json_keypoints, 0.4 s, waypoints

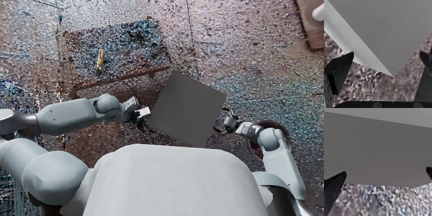R 273 -254 126, 37 61 -70, 92 -31 22, 101. L 207 75 151, -13 -55 -83, -84 -39 39, 87. Camera 109 14 1202, 18 1 -98, 7 -100 0
{"right": {"points": [228.4, -327.4, 210.2, 216.8, -235.2, 113.0, 329.0, -273.3, 139.3]}, "left": {"points": [222.0, 140.3, 249.7, 162.0, 53.8, 171.2, 251.3, 95.5, 129.8]}}

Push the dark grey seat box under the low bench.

{"right": {"points": [259.7, -311.9, 220.2, 239.9, -225.3, 119.3, 355.1, -252.0, 146.7]}, "left": {"points": [197.9, 139.0, 253.5, 142.0, 47.9, 177.7, 225.5, 94.8, 133.2]}}
